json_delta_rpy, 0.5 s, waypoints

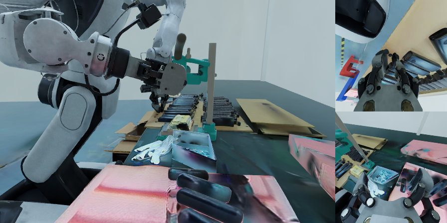R 352 -441 216, 88 38 -28, 39 -92 -1, 120. L 230 91 12, 0 0 -100, 80 60 -1, 8. Camera 390 -927 268, -12 96 -25, 99 12 0

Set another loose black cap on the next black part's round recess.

{"left": {"position": {"x": 15.0, "y": 1.2, "z": 29.7}, "rotation": {"roll": 0.1, "pitch": -0.4, "yaw": 3.5}, "grip": 0.00}}
